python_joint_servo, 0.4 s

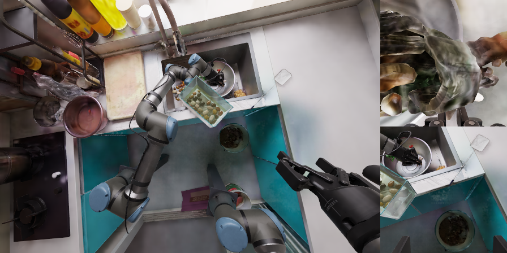R joints -72 -55 -112 -78 83 14, 376 -361 621, 47 0 -88, 3 -100 1, 88. L joints -101 -179 -25 -64 41 -39, 812 -193 53, -9 -74 -66, 50 -61 62, 15. Camera 381 -103 945, 6 11 -99, 20 -98 -9
right.servo_j([-1.264, -0.954, -1.953, -1.355, 1.454, 0.243])
right.gripper.move(0.088)
left.servo_j([-1.764, -3.117, -0.441, -1.111, 0.721, -0.688])
left.gripper.move(0.015)

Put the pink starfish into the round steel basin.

left.gripper.move(0.053)
